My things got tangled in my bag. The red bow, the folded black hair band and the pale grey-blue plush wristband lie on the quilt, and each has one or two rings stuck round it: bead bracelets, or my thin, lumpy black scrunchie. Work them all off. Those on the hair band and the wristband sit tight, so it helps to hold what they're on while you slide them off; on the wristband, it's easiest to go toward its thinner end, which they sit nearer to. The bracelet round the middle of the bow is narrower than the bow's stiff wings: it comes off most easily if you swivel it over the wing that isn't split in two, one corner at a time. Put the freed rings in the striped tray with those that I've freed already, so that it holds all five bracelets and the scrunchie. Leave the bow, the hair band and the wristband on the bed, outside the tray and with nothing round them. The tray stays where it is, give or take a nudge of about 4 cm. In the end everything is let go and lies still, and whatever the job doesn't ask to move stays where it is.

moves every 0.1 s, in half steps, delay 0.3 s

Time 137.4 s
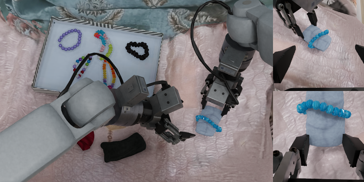C568 R555757335483591461412504548048e600636299 L540733323576565510524487404094e414675259

R503488488491530513490
R507490488491530513490
R503492484489530515490
R503496484489530513490
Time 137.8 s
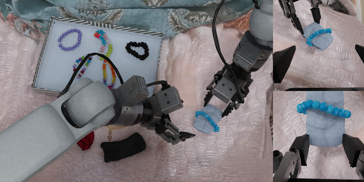C568 R555753333466585460424500564048e608638295 L540733323576565510524487404094e414675259

R507498486491528513490
R503496486491528513490
R503498486489530513490
R503498488489530515490e535524459
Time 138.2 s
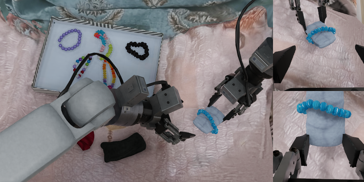C568 R555751331449578464439498579048e615639290 L540733323576565510524487404094e414675259

R505498488489530513490e535526457
R503496488489530515490
R501496492495516510490
R504502494
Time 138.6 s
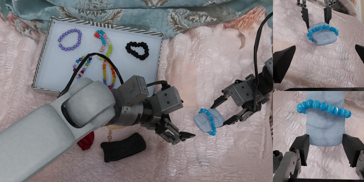C568 R555751329434569470458499591048e622642283 L540733323576565510524487404094e414675259

hold
hold
hold
L524520500502496498500
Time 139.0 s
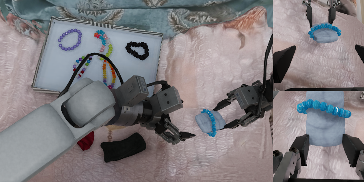C568 R556750327428565475467500594048e625644279 L540733323576565510524487404094e414675259

L546536499506492496500
L547538490504494498500
L535532495
L530528506
L530526504e523500520
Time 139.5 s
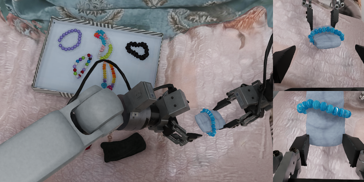C568 R555750328428565475467500594048e625644279 L545737324576563515528490404094e418678258

L518520501e511496517
L514516503
L516512505
L516512501
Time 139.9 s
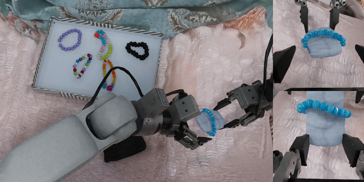C568 R556750328428565475467500594048e625644279 L551742324576563516528490405094e423680259

L514512503
L512512503
L512512503e507494515
L512512503e507492517
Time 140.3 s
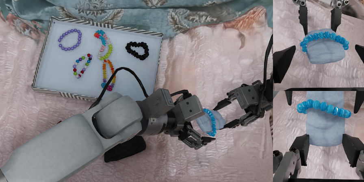C568 R556750328428565475467500594048e625644279 L553744325576563516528490405094e425680261

L508506503500500500460
L506502500500500500460
L502502500500500500460
L502500498500500500460
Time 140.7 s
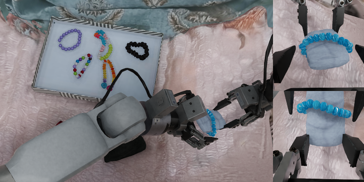C568 R556750328428565475467500594048e625644279 L555746325576563516529490405089e426680263

L502500498500500500460
L502500500500500500460
hold
hold
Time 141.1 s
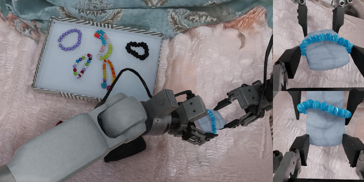C568 R556750328428565475467500594048e625644279 L556747325576563516529490405073e426680263

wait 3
L492494495
L481486493
L469478492
L463474491
L459470489
L455468489
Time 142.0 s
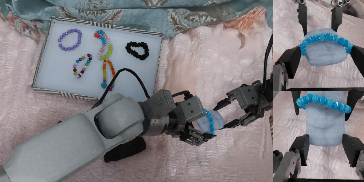C568 R555750328428565475467499594048e625644279 L553745324576563516529490405073e424679262

L449474508500502506490e461464511
L446480530499502514490e472454532
L449482542499500516490
R502504502503500490490e507500492 L453494543499500516490
